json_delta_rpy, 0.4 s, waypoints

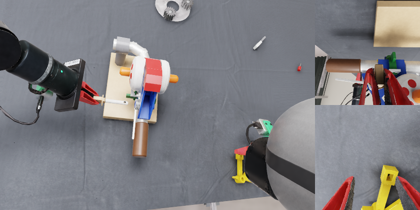R 211 -237 54, 13 27 -95, -6 -96 -28, 44. L 350 199 170, -10 -63 -77, 99 -14 -1, 9. Camera 153 198 700, 31 -25 -92, -10 -97 24

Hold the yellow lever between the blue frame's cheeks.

{"right": {"position": {"x": -25.0, "y": -17.1, "z": 11.5}, "rotation": {"roll": 0.1, "pitch": 9.0, "yaw": -8.0}, "grip": 0.50}, "left": {"position": {"x": 0.1, "y": 0.1, "z": 0.0}, "rotation": {"roll": 0.0, "pitch": -0.1, "yaw": 0.1}, "grip": 0.00}}
